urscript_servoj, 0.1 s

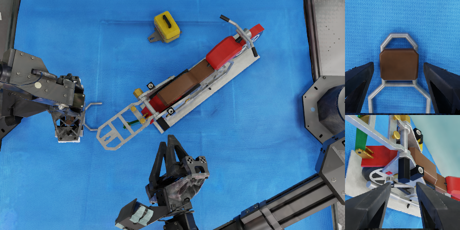R joints 35 40 -14 -65 99 66, -100 -1 159, 92 25 -31, 39 -49 78, 26. L joints -4 4 45 -2 56 174, -22 242 25, -1 26 -96, 100 7 1, 53. Camera -141 5 675, 19 -3 -98, 1 -100 4
servoj([0.6047, 0.6946, -0.2458, -1.1334, 1.7220, 1.1559]) # right
rq_move(151) # right
servoj([-0.0720, 0.0711, 0.7817, -0.0333, 0.9810, 3.0296]) # left
rq_move(48) # left

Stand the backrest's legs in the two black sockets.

rq_move(146) # right
servoj([-0.0705, 0.0868, 0.7954, -0.0354, 0.9520, 3.0328]) # left
rq_move(43) # left
